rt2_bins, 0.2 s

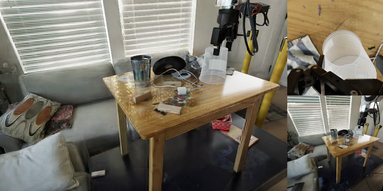R 479 -59 123, 0 1 -100, -1 100 1, 87. Camera 147 599 310, 71 -52 -48, -62 -78 -7

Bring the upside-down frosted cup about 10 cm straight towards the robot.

0 128 128 128 128 128 128 0
